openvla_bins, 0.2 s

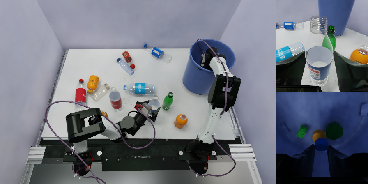R 399 -54 1076, 3 34 94, 98 16 -9, 28. L 84 65 881, 64 -73 26, 77 55 -33, 61. Camera 951, 0 -51 -86

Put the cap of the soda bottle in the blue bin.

128 128 128 128 128 128 139 128 128 129 128 128 128 231
